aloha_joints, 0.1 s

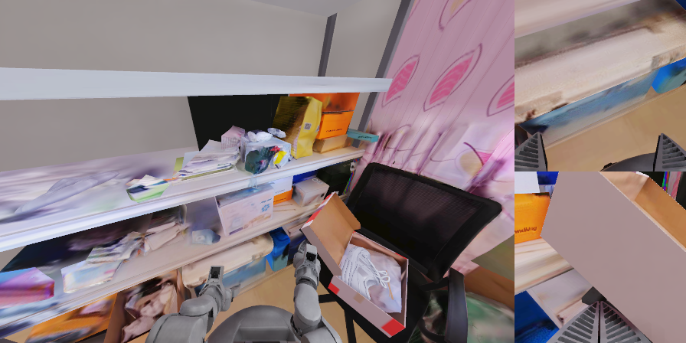R joints -81 -1 -19 -104 3 0 -38, 481 -217 235, 88 -33 -33, -36 -93 -1, 0. L joints 91 -4 9 -138 3 66 7, 328 169 153, 53 0 -85, -1 -100 0, 119. Base. Camera 42 26 891, 87 0 -50, 0 -100 0
[1.580, -0.065, 0.165, -2.409, 0.058, 1.151, 0.123, 0.99, -1.409, -0.011, -0.327, -1.823, 0.059, 0.004, -0.664, 0.00, 0.000, 0.000, 0.000]

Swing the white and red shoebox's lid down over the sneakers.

[1.580, -0.065, 0.165, -2.409, 0.058, 1.151, 0.123, 0.99, -1.469, -0.028, -0.321, -1.955, 0.056, -0.050, -0.670, 0.00, 0.000, 0.000, 0.000]
